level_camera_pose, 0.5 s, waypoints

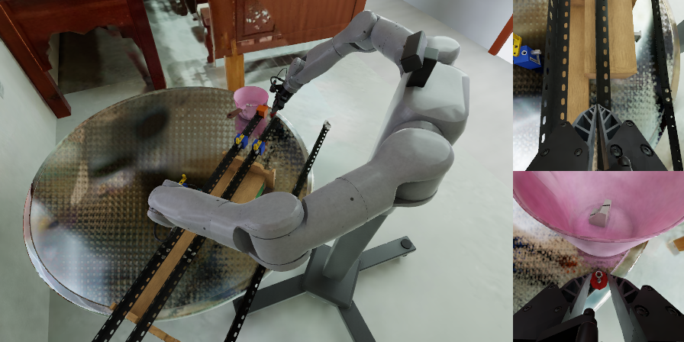R 77 917 1103, -45 89 6, 12 0 99, 24. L -173 833 437, 13 95 28, 90 0 -43, 2. Camera 940, 0 78 62, 100 0 0
R519729526455589506512500599024 L457708359513595528590500457002

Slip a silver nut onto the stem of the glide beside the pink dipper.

R519729526455589506512500599000 L457708360514595528590500457000
